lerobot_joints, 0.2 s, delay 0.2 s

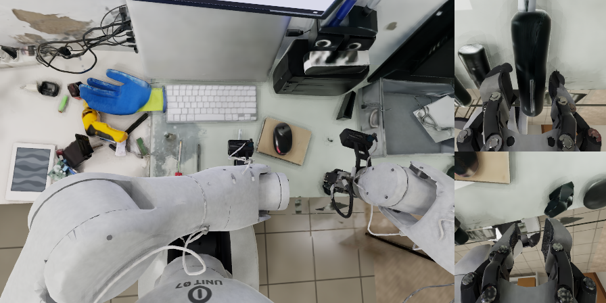R joints -94 58 75 -128 69 20 30, 289 -362 117, 8 -2 -100, -25 -97 0, 35. L joints -30 -113 38 -83 -117 47 -2, 282 -123 19, 5 0 -100, 0 -100 0, 48. Camera 303 1 757, 10 -12 -99, -2 -99 12
{"right_j1.pos": -94.0, "right_j2.pos": 58.4, "right_j3.pos": 75.5, "right_j4.pos": -128.1, "right_j5.pos": 68.8, "right_j6.pos": 19.6, "right_j7.pos": 30.1, "right_grip.pos": 29, "left_j1.pos": -30.4, "left_j2.pos": -113.3, "left_j3.pos": 38.5, "left_j4.pos": -83.5, "left_j5.pos": -117.0, "left_j6.pos": 47.0, "left_j7.pos": -1.9, "left_grip.pos": 40}

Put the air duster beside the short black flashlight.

{"right_j1.pos": -94.0, "right_j2.pos": 58.4, "right_j3.pos": 75.5, "right_j4.pos": -128.1, "right_j5.pos": 68.8, "right_j6.pos": 19.6, "right_j7.pos": 30.1, "right_grip.pos": 29, "left_j1.pos": -31.3, "left_j2.pos": -112.7, "left_j3.pos": 37.8, "left_j4.pos": -84.3, "left_j5.pos": -117.2, "left_j6.pos": 47.3, "left_j7.pos": -2.0, "left_grip.pos": 43}
